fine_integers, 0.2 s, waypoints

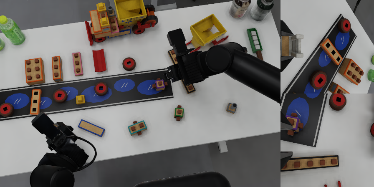R 518 -132 91, 27 13 -95, 20 -98 -7, 41. L 389 311 67, 52 39 -76, 61 -79 1, 31. Camera 140 51 1113, 30 -5 -95, -16 -99 0
51816,-13238,9108,-29935,-2926,-4314,4061,38851,31063,6725,-26076,-8869,-9753,3118

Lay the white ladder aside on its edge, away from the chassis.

52868,-15460,7803,-30120,-3159,-4699,4149,38768,32079,5347,-26075,-9084,-9459,0
